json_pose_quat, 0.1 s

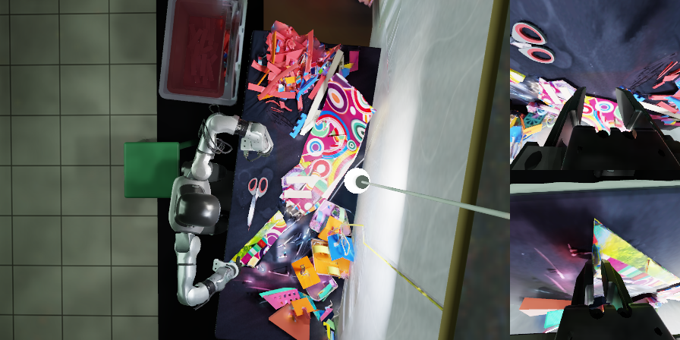R 200 -253 14, 31 6 -95, 2 100 6, 9. L 237 260 115, 20 -5 -98, -6 100 -6, 44. Camera 258 211 2006, -3 -2 -100, 99 16 -3
{"right": {"position": [0.200, -0.253, 0.014], "rotation": [0.159, 0.014, 0.987, 0.030], "gripper": 0.009}, "left": {"position": [0.237, 0.260, 0.115], "rotation": [0.101, -0.035, 0.994, -0.027], "gripper": 0.044}}

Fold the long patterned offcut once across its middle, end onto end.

{"right": {"position": [0.198, -0.252, 0.033], "rotation": [0.155, 0.025, 0.987, 0.037], "gripper": 0.000}, "left": {"position": [0.237, 0.260, 0.116], "rotation": [0.102, -0.035, 0.994, -0.027], "gripper": 0.045}}
